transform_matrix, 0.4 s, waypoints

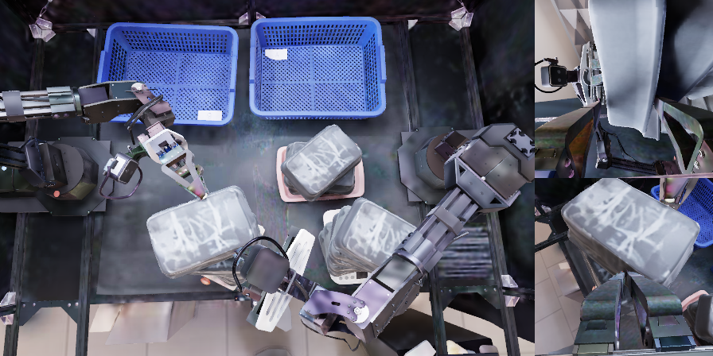R -211 29 342, 40 72 -57, 87 -49 -1, 0. L -110 89 327, -86 -51 0, 0 -1 -100, 60. Camera -208 -14 952, 20 -1 -98, -3 -100 1
right matrix: 0.280 0.874 0.397 -0.211 0.493 -0.486 0.722 0.029 0.824 -0.007 -0.567 0.342; gripper: 0.000
left matrix: -0.510 0.004 -0.860 -0.110 0.860 -0.009 -0.510 0.089 -0.010 -1.000 0.001 0.327; gripper: 0.060

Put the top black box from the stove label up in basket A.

right matrix: 0.285 0.868 0.407 -0.186 0.499 -0.497 0.710 0.033 0.818 0.001 -0.575 0.333
